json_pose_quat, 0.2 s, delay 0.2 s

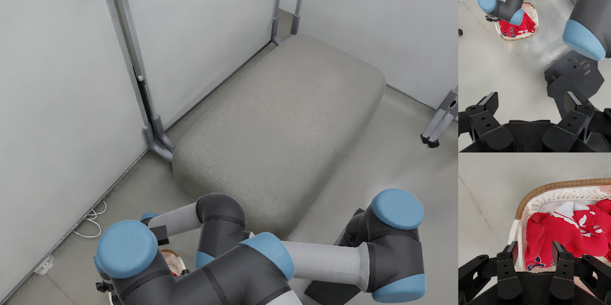R 664 248 208, 6 10 -99, -52 -85 -11, 45. L 329 247 903, 0 1 -100, -68 -73 -1, 85. Camera 124 305 1677, 30 -45 -84, -83 -56 0
{"right": {"position": [0.664, 0.248, 0.208], "rotation": [0.055, -0.961, 0.269, -0.013], "gripper": 0.045}, "left": {"position": [0.329, 0.247, 0.903], "rotation": [0.005, -0.931, 0.366, 0.002], "gripper": 0.085}}

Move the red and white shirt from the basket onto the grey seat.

{"right": {"position": [0.662, 0.246, 0.180], "rotation": [0.060, -0.962, 0.266, -0.017], "gripper": 0.044}}
